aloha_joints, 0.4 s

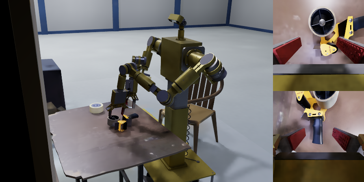R joints -66 107 -156 108 12 -110 -129, 385 -9 108, 20 32 -93, 43 -88 -21, 71. L joints -137 -98 144 -81 -35 99 19, 519 98 108, 11 -21 -97, -98 -17 -7, 83. Camera 948 1675 882, -32 -88 -34, -94 34 0
[-2.386, -1.707, 2.512, -1.409, -0.619, 1.735, 0.324, 1.00, -1.152, 1.866, -2.726, 1.879, 0.204, -1.916, -2.247, 0.86]

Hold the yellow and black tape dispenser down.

[-2.386, -1.707, 2.515, -1.408, -0.618, 1.735, 0.324, 1.00, -1.141, 1.865, -2.753, 1.863, 0.208, -1.889, -2.229, 0.85]
